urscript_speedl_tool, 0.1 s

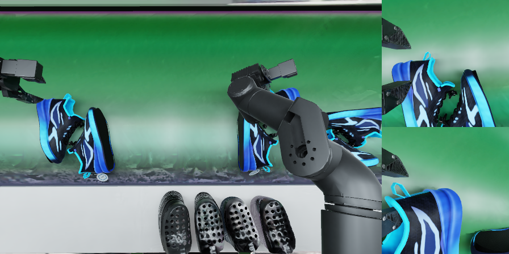R 313 805 233, 56 83 5, 19 -6 -98, 49. L -487 657 204, 0 100 0, -5 0 -100, 53. Camera 850, 0 99 13, 100 0 0

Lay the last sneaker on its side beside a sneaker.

speedl(in_tool([0.001, -0.016, -0.132, 0.05, -0.01, -0.01]), a=5) # right
rq_move(127) # right
speedl(in_tool([0.000, 0.000, 0.000, 0.00, 0.00, 0.00]), a=5) # left
rq_move(128) # left
